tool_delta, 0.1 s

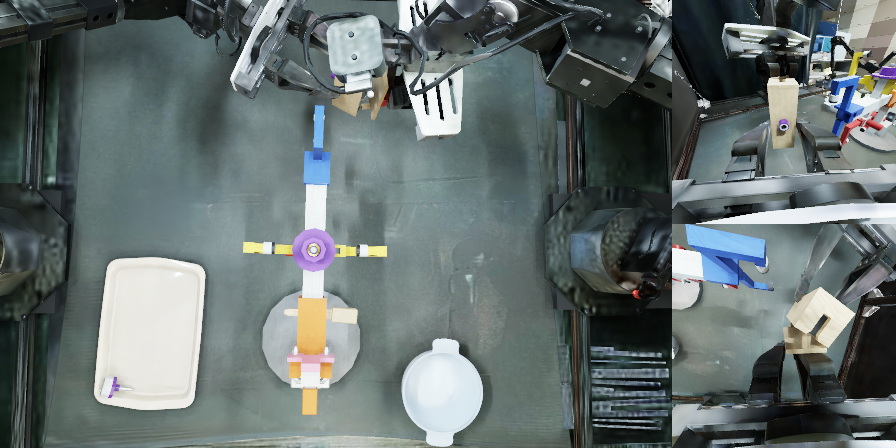R 94 517 189, -26 96 -2, -12 -1 99, 7. L 31 528 220, 89 2 -46, -46 0 -89, 37. Camera 699, 5 100 7, 100 -5 0

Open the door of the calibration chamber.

R495503498507502481493 L501500500500500500463
